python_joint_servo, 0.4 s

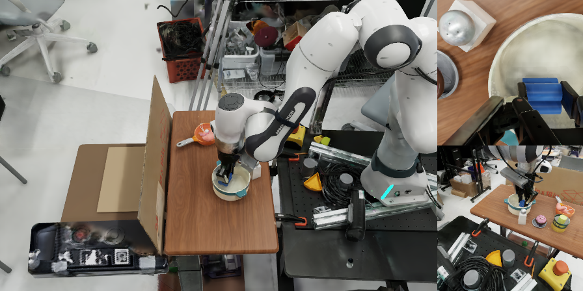R joints 5 19 -1 -134 0 154 24, 518 34 44, 1 0 -100, 34 94 0, 40. Camera 492 858 1188, 4 -64 -77, -100 -7 0
arm.servo_j([0.079, 0.328, -0.013, -2.343, -0.006, 2.679, 0.425])
arm.gripper.move(0.040)

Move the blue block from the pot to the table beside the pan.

arm.servo_j([0.087, 0.084, -0.013, -2.357, -0.010, 2.439, 0.446])
arm.gripper.move(0.001)
